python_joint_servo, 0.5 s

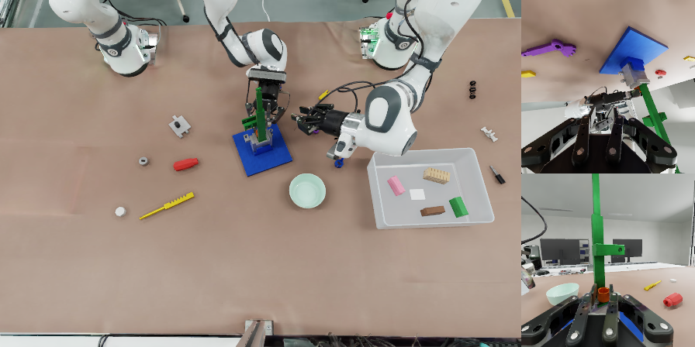R joints 79 51 1 -100 -91 88 152, 380 14 119, 98 -17 2, -17 -99 0, 26. L joints -12 21 -12 -126 -63 109 -21, 346 138 157, -52 -74 -43, 74 -64 20, 37. Camera 871 50 1022, -35 -4 -94, 0 100 -4
right.servo_j([1.371, 0.883, 0.012, -1.739, -1.596, 1.529, 2.648])
right.gripper.move(0.026)
left.servo_j([-0.211, 0.373, -0.218, -2.197, -1.097, 1.899, -0.366])
left.gripper.move(0.037)

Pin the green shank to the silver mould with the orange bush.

right.gripper.move(0.040)
left.gripper.move(0.038)
